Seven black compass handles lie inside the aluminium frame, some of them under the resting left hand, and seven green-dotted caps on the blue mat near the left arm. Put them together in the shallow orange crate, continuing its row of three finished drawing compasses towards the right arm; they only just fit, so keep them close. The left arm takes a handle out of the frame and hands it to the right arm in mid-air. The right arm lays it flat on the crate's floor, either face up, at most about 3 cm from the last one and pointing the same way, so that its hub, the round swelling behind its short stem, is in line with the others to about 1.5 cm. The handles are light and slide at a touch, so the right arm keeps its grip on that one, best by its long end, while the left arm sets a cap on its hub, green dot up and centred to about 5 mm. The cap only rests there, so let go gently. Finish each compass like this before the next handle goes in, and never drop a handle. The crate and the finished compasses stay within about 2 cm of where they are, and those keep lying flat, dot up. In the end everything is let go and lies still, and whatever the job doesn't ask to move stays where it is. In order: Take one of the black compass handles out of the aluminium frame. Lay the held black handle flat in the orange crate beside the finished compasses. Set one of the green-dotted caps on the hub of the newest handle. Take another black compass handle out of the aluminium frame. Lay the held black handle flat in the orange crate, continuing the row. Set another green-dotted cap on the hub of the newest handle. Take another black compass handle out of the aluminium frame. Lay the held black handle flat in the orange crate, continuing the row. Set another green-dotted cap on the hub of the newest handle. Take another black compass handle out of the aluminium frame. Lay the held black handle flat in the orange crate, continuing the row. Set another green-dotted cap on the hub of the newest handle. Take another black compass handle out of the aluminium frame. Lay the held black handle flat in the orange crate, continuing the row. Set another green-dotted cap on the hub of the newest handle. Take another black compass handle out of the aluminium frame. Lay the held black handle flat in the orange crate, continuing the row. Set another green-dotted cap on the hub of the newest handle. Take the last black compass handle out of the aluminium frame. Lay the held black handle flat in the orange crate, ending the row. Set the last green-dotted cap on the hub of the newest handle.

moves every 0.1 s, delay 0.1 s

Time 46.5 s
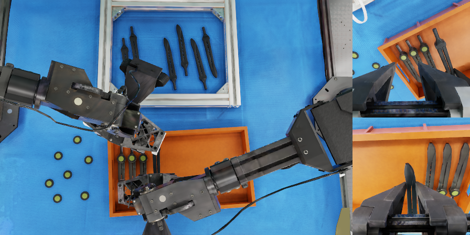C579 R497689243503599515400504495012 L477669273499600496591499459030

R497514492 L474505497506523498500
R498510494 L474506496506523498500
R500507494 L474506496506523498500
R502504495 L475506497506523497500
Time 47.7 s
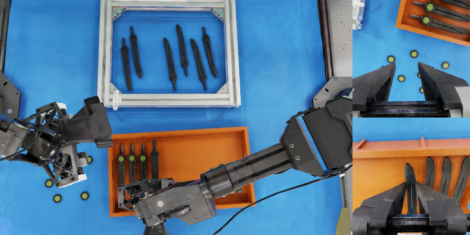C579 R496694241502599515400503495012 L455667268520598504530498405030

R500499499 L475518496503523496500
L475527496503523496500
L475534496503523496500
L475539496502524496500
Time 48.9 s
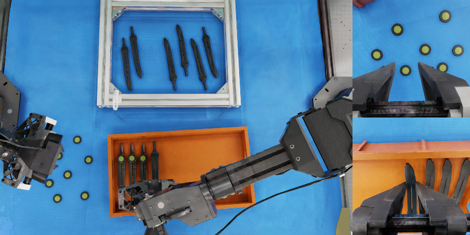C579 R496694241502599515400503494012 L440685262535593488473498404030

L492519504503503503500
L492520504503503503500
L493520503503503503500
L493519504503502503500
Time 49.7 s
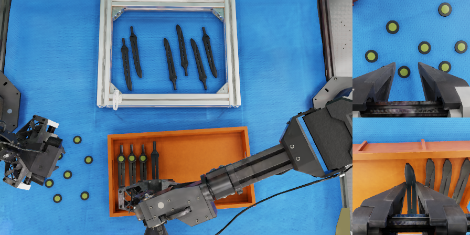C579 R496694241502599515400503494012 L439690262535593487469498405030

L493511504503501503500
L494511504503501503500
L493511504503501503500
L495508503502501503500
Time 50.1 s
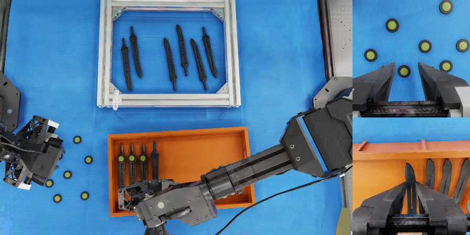C579 R496694241502599515400503494012 L438691262534593488469499405030

L497505501
L498503501
hold
hold
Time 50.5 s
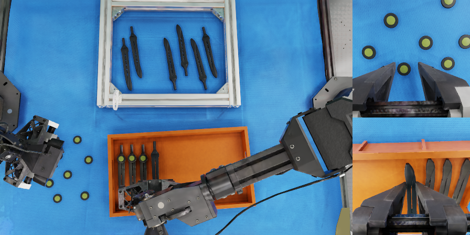C579 R496694241502599515400503494012 L438693262532594489468500405030

hold
hold
L499501502
L498503504
L497505505
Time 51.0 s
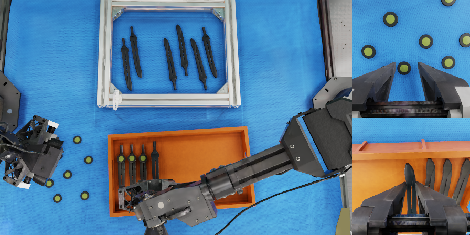C579 R496694241502599515400503494012 L437693263532594489467500405030

L499506505
L499506504
L500505503
L501505502
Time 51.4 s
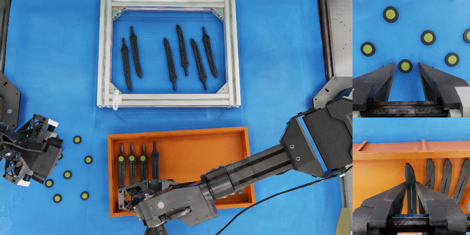C579 R496694241502599515400503494012 L436695263532594488466500406030

L501505502
L500504502
L501502502
L500501502
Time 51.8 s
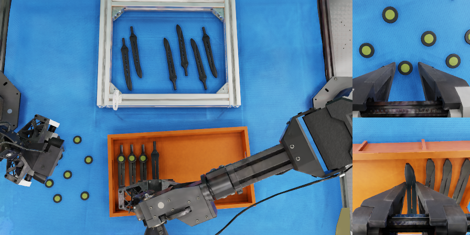C579 R496694241502599515400503494012 L437696263533594488466500406030

L499501503
L499501503
L499502503
L499502503
L499501502
L499501502
L499501502
L499501502
R500499499500500500504 L499501502500499500494
L499501502500499500494
L499501502500499500487
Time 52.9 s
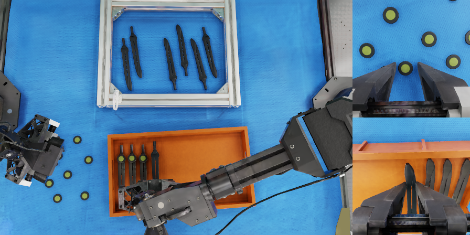C579 R496694241502599515400503494012 L437696263533594488467499406027

L499501502500499501487
L499501502500499501488
L499501501500499501489
L499501501501500500494
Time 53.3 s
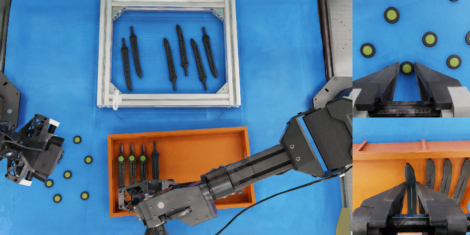C579 R496694241502599515400503495012 L437696264533594488468499405020

L499501501501500500494
R499501500 L498494501501500501494
R499503500500499501500 L499485500500500501504
R500506499 L502472499500501500500
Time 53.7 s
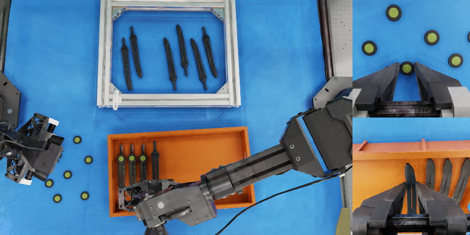C579 R496694241501599515400502495012 L435695265531595490468501405020

R501510499500498500500 L509460495498501498500
R502509499 L510465495498500498500
R503511500 L520473496497505497500
R503513501 L530479497497511496500
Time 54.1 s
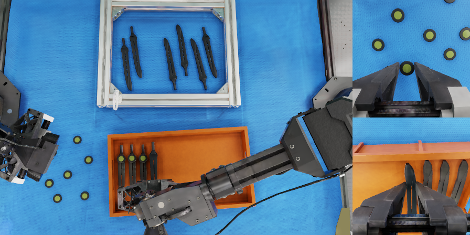C579 R495695240500599514400500494012 L437686265530595489464501407020

R504513500 L541484498496515495500
R504514501 L546489497495517494500
R504514501 L548492497495514495500
R505515500500499497500 L550492497495511495500
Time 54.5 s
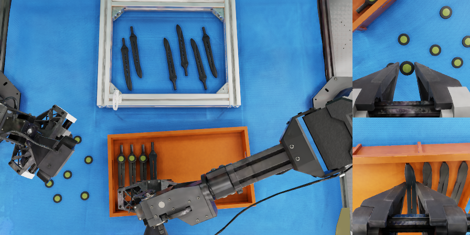C579 R495696240499599514400500494012 L448684265530594481445501417020

R505514500501499497500 L549492498496506496500
R505514501501499497500 L548492498497502497500
R505514502501499497500 L548492498497500497500
R505514502501499497500 L548492499498500497500
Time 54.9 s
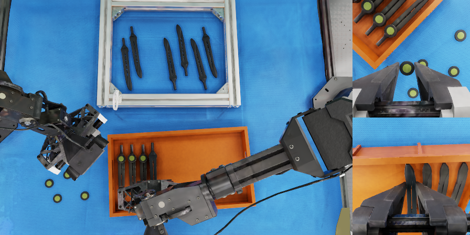C579 R495696240499599514400499494012 L464684265529593476438499422020

R504513502501499497500 L549492500499500497500
R505513501501499497500 L548492500499500497500
R504510501 L534492499499500497500
R502506500 L530493499499500497500
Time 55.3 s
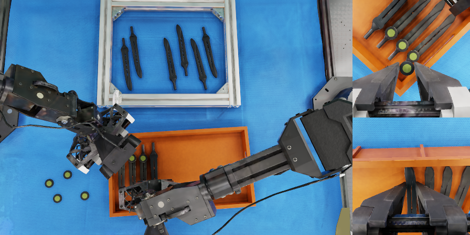C579 R495698240500599514400501493012 L476684265529593475438498422020

R501503500 L530494499499500497500
L530494500499500496500
L526493499499500496500
L522493499499500496500
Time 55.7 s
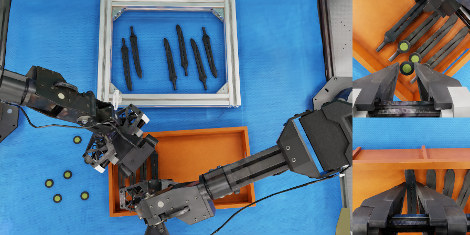C579 R496699240501599515400502493012 L484686266528593475438498422020

R501502499 L520493499499500496500
L518493499499500496500
L516492499500499497500
L517491499500500496500
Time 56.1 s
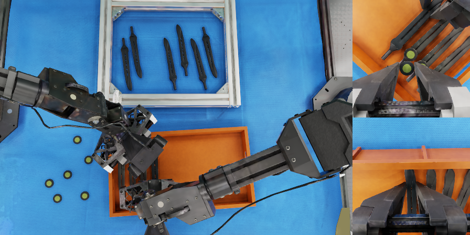C579 R496699240501599515400502493012 L488688266528593475438498422020

L516492499499500496500
L514492499499500496500
L512492499499500496500
L511490499499499496500
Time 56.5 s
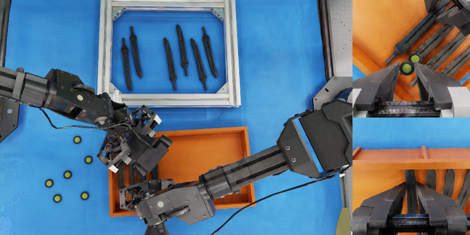C579 R496699240501599515400502493012 L490689266528593475438498422020

L510489498499500496500
L510488499499500496500
L509487499499500496500
L509487499500499496500
